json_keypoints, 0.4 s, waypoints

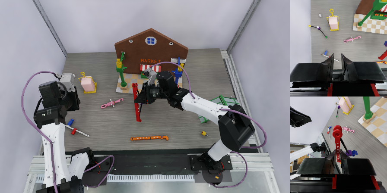R 274 58 183, 27 87 -41, 61 -48 -63, 12. L 242 338 237, 75 -1 -66, 0 -100 1, 23. Camera -162 7 966, 50 1 -87, -1 -100 -2
{"right": {"points": [241.7, -46.8, 231.8, 264.0, 65.7, 193.0, 283.5, 50.4, 172.9]}, "left": {"points": [151.1, 339.7, 315.6, 241.6, 317.2, 237.0, 241.7, 359.8, 236.6]}}

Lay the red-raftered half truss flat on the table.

{"right": {"points": [241.4, -24.3, 223.5, 265.1, 72.7, 156.1, 270.2, 59.5, 142.0]}, "left": {"points": [152.7, 339.2, 315.9, 243.3, 316.8, 237.6, 243.5, 359.4, 237.2]}}
